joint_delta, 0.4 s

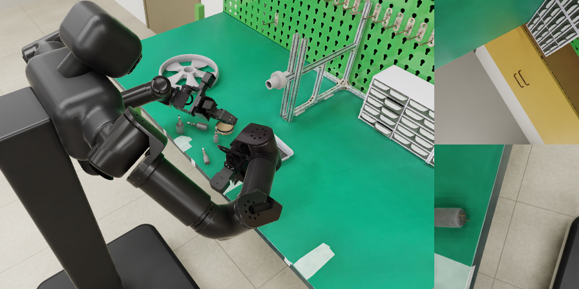R joints -36 -45 49 -97 56 -68 71, 384 -202 67, 14 4 -99, -27 96 0, 49. L joints -10 14 -13 -92 68 48 -25, 477 -20 186, 40 -92 0, -46 -20 87, 31. Camera -158 -785 1059, 42 57 -71, 81 -59 0

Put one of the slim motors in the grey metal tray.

R540514496522605507417493 L500500500500500500500499
